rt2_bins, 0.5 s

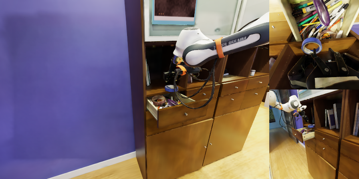R 651 183 71, 45 -6 -89, 13 99 0, 50. Camera 75 639 281, 90 -29 -34, -33 -94 -6

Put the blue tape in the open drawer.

0 128 128 128 128 128 128 109
